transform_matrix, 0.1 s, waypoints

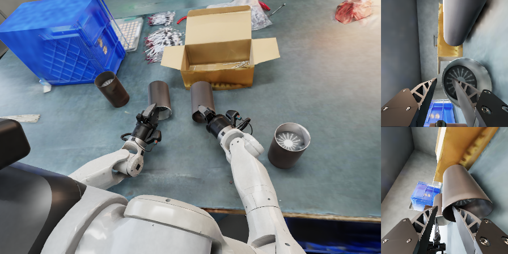R 465 -107 95, 70 69 -15, 9 -30 -95, 34. L 463 89 93, 99 -15 0, 0 0 -100, 33. Camera 26 -281 730, 48 26 -84, 22 -96 -18
right matrix: 0.705 0.089 0.704 0.465 -0.655 -0.298 0.694 -0.107 0.272 -0.950 -0.151 0.095; gripper: 0.034
left matrix: -0.152 -0.002 0.988 0.463 -0.988 0.002 -0.152 0.089 -0.001 -1.000 -0.003 0.093; gripper: 0.033

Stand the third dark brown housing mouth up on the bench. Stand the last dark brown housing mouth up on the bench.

right matrix: 0.705 0.089 0.704 0.479 -0.655 -0.299 0.694 -0.096 0.272 -0.950 -0.152 0.093
left matrix: -0.149 -0.002 0.989 0.483 -0.989 0.001 -0.149 0.087 -0.001 -1.000 -0.002 0.093; gripper: 0.034
